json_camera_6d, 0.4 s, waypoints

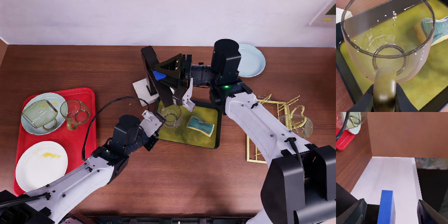R -23 -112 518, -99 -9 14, -10 -37 -93, 46. L -35 51 660, 55 -31 77, 70 67 -24, 17. Camera 707, 0 -36 -93
{"right": {"position": [-0.023, -0.112, 0.518], "rotation": [-0.132, 0.926, -0.353, -0.097, -0.367, -0.925], "gripper": 0.046}, "left": {"position": [-0.035, 0.051, 0.660], "rotation": [0.443, -0.679, -0.585, 0.705, 0.667, -0.242], "gripper": 0.017}}

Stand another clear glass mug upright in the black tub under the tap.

{"right": {"position": [-0.023, -0.118, 0.512], "rotation": [-0.140, 0.887, -0.439, -0.109, -0.455, -0.884], "gripper": 0.028}, "left": {"position": [-0.038, 0.055, 0.670], "rotation": [0.445, -0.699, -0.560, 0.722, 0.650, -0.237], "gripper": 0.036}}
